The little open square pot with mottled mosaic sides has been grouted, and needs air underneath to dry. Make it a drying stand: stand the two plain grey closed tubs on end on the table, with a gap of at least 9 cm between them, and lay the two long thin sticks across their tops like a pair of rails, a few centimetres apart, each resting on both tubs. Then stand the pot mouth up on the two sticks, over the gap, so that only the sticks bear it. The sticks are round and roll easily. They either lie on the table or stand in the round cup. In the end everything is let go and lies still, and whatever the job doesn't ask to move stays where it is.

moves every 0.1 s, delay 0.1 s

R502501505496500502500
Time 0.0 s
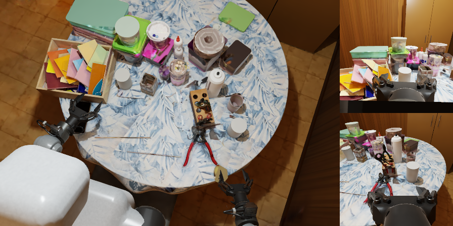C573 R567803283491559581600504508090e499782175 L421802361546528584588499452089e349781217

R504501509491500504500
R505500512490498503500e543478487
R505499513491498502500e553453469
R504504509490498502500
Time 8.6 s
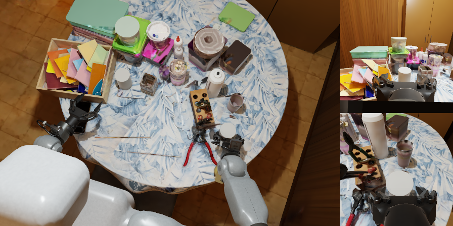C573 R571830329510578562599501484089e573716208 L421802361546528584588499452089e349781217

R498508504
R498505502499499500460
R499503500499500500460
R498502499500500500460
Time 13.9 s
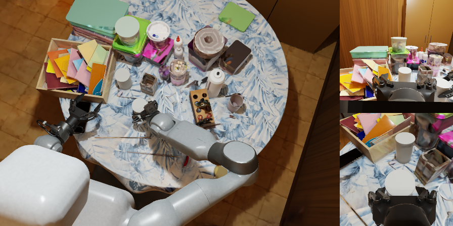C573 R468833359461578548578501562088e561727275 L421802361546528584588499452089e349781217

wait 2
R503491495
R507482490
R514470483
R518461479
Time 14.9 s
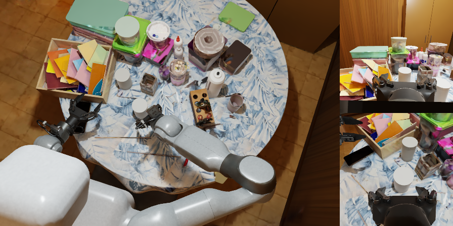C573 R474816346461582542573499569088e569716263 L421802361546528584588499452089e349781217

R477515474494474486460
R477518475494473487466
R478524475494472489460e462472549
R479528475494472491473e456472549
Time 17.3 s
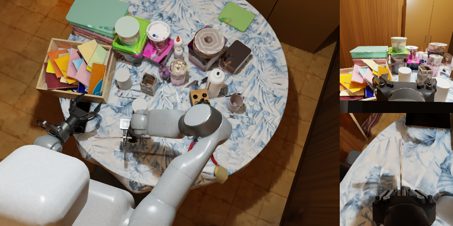C573 R453848324468595499499501600020e536708302 L421802361546528584588499452089e349781217

R500504500500500500491
R499503499500500500495
R499502500
R500502500
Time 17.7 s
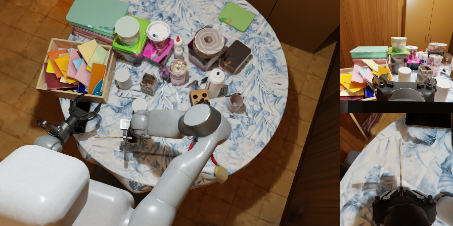C573 R452849324468595499499501600009e535709302 L421802361546528584588499452089e349781217

R500502500500500500492
R499502499500500500492
hold
hold
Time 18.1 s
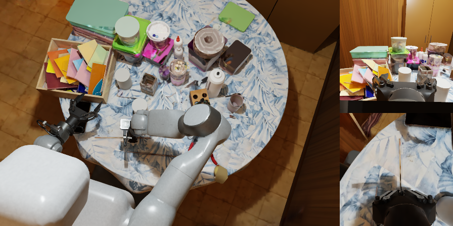C573 R452849324468595499499501600003e536709302 L421802361546528584588499452089e349781217

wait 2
R499491499
R499481499
R503466506501504501498
R507457511501508500498
R514451523501518500498
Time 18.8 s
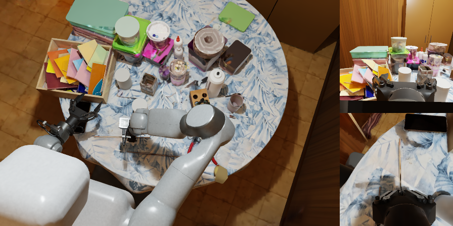C573 R453841324469595499502501600003e538704300 L421802361546528584588499452089e349781217

R517447533502525501498
R519450539502527501498e514469479
R517454541502527500498e504468486
R518464546502527499498
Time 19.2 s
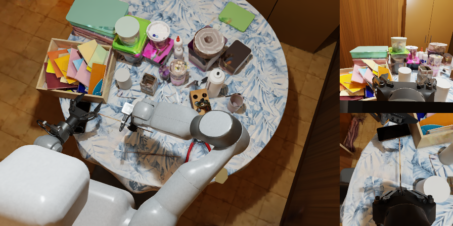C573 R460822336470595510537501593003e545694293 L421802361546528584588499452089e349781217

R513469548502527500498
R510481551502527500498e484487509
R505489554502526500498e473486518
R504499549501521498498
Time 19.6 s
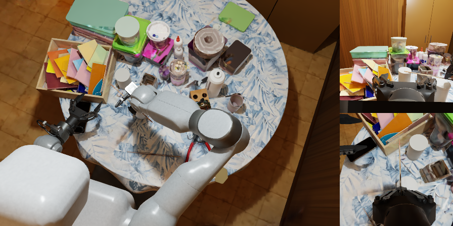C573 R465813355477595522571500571003e542689293 L421802361546528584588499452089e349781217

R499505544501517499498
R495509532501512500498e473501519
R495509523501509500498e475498515
R499505511500504499498
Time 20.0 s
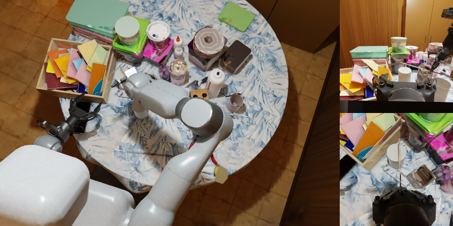C573 R465815371484595528585499552003e532689300 L421802361546528584588499452089e349781217

R499500505
hold
hold
hold
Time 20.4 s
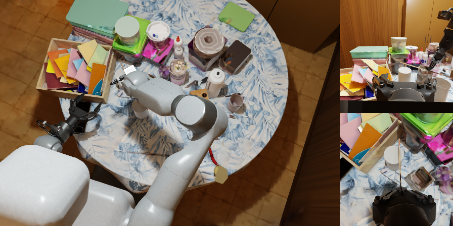C573 R465815373485595529586498551003e529688302 L421802361546528584588499452089e349781217

R500509499
R500517499
R500516498
R499511499
R499506501e493499503
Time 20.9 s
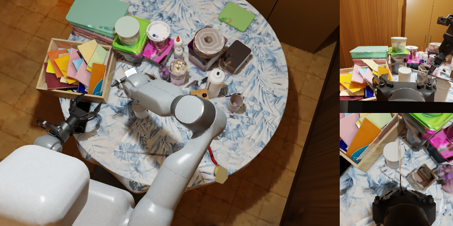C573 R465820373485595528586499550003e528691303 L421802361546528584588499452089e349781217

R500504500e493497503
hold
R500502500
R500502500499500500514
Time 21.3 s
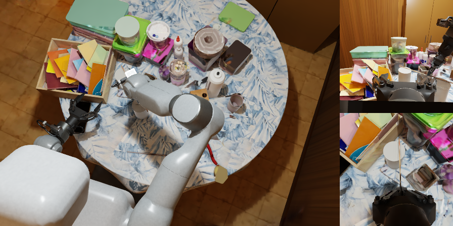C573 R464821373485595528586499551003e527690304 L421802361546528584588499452089e349781217

R500502500499500500514
R501502499500500500511
hold
hold
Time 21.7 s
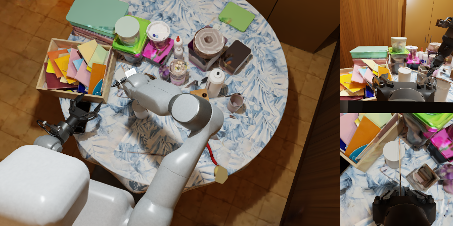C573 R464822373485595528586499551015e527691304 L421802361546528584588499452089e349781217

hold
hold
R502490498
R503480495
R505465493
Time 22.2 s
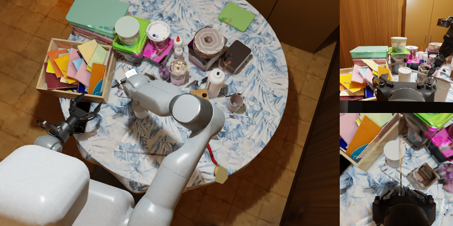C573 R465820372485595527586499551015e528689303 L421802361546528584588499452089e349781217

R506456490
R511470473501490499500
R516488457501481497500e515470474
R523508443499478497500e515475475
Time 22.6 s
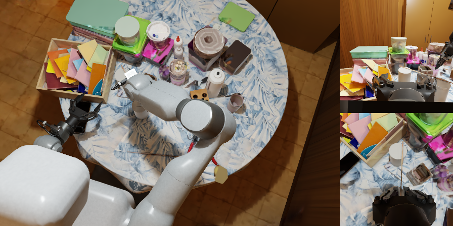C573 R468809363483595527580497560015e533680295 L421802361546528584588499452089e349781217

R525515443500477498500
R526521441499478499500
R525522441498479500500e518495480
R525523443498480500500e517498482
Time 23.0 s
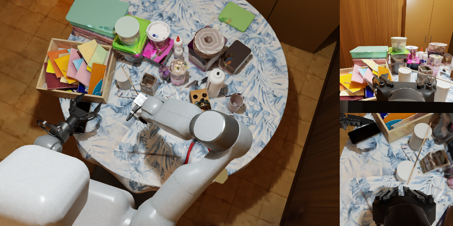C573 R476815340477595520555496583015e541675286 L421802361546528584588499452089e349781217

R527525445498480500500
R526527447497481502500
R527528448497483502500
R524525455497486502500
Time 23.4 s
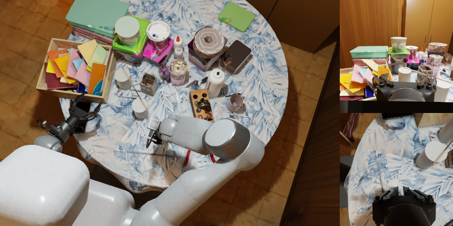C573 R487826319471595510527498596015e547676280 L421802361546528584588499452089e349781217

R520523460497488502500e515514491
R515517473498492501500e513512493
R511513480498495501500
R505506491499497501500
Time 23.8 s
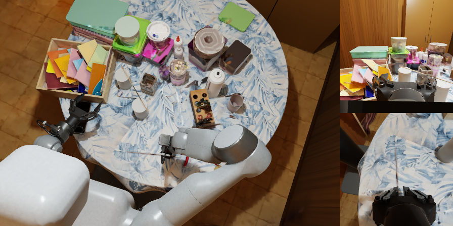C573 R494834305468595503511501599015e552680278 L421802361546528584588499452089e349781217

R503503497
hold
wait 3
R494515500
R488531500
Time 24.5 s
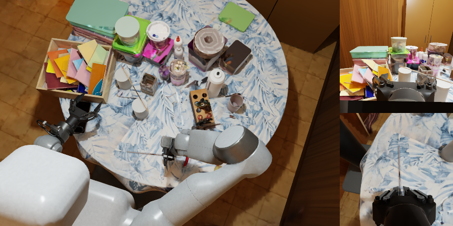C573 R494836304467595502509501600015e553682279 L421802361546528584588499452089e349781217

R486533498499498500500
R488528498
R493516500e501518507
R497508499e503510500
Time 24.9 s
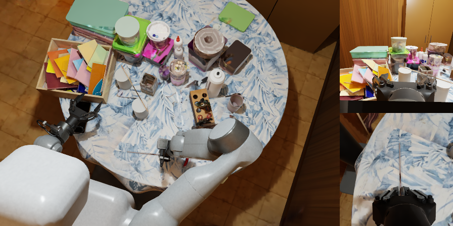C573 R490846304467594501508502600015e551691285 L421802361546528584588499452089e349781217

R499503501
R500503501
R500502501500500500493
R500502501500500500493
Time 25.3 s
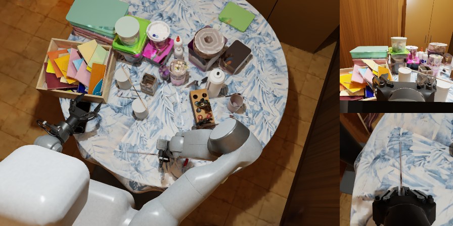C573 R490849303467595500508502600015e552694286 L421802361546528584588499452089e349781217

R500502502501500500494
R499501501
R499501501500500500493
R499501501500500500494
